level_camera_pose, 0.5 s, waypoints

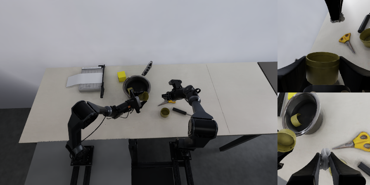R 181 869 511, -48 80 37, 88 41 25, 18. L 31 878 513, 77 24 59, 28 70 -65, 60. Camera 1031, 0 85 53, 100 0 0
R545717378452580537588541525018 L508720378577524559528570435060

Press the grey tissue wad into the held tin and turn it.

R523710375433564536573566518000 L508720378577524559528570435021
